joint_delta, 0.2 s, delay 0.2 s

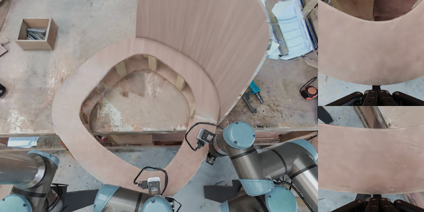R joints 107 -122 141 -108 -90 -223, 192 -250 143, 0 0 -100, 87 -50 0, 0. L joints -15 -88 117 -119 -91 -287, 8 -20 143, -1 0 -100, 4 -100 0, 0. Camera 80 -16 999, 34 -3 -94, -3 -100 2

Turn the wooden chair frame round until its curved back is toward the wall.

R500515491492500501500 L510494501504504508501
